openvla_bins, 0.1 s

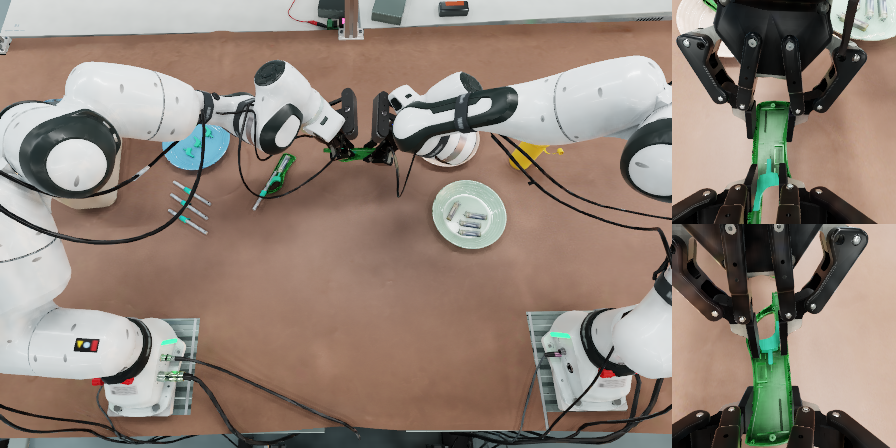R 88 -194 1093, -54 24 81, 7 -94 32, 38. L 36 -199 1078, 48 28 83, 2 94 -33, 22. Camera 1050, -2 -32 -95

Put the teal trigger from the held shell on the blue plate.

128 128 128 128 128 128 1 128 128 128 128 128 128 0
